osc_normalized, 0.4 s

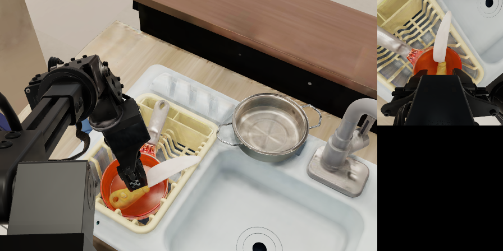R 201 81 105, 1 -24 -97, -65 -74 18, 38. Camera -21 -126 614, 50 29 -82, 49 -87 0

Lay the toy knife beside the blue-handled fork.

[-0.004, -0.033, -0.143, 0.000, -0.026, -0.003, -0.37]
